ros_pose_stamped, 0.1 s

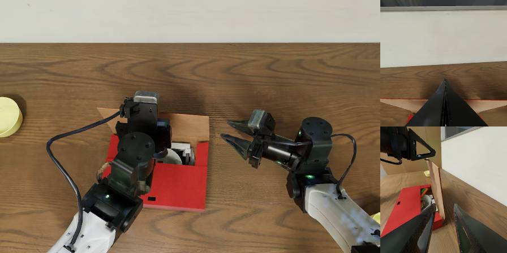R 397 -85 173, 43 89 -18, 90 -43 0, 33. L 429 85 249, 97 -7 -24, -7 -100 0, 0. Camera 151 3 818, 37 0 -93, 1 -100 0
right_pose: {position: {x: 0.3968, y: -0.0849, z: 0.1734}, orientation: {x: -0.650, y: -0.408, z: -0.542, w: 0.342}}
right_gripper: {position: 0.0333}
left_pose: {position: {x: 0.4286, y: 0.0853, z: 0.2493}, orientation: {x: 0.787, y: -0.028, z: 0.616, w: 0.024}}
left_gripper: {position: 0.0000}

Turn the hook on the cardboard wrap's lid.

right_pose: {position: {x: 0.3968, y: -0.0849, z: 0.1732}, orientation: {x: -0.650, y: -0.408, z: -0.542, w: 0.342}}
right_gripper: {position: 0.0335}
left_pose: {position: {x: 0.4267, y: 0.0862, z: 0.2386}, orientation: {x: 0.798, y: -0.034, z: 0.601, w: 0.017}}
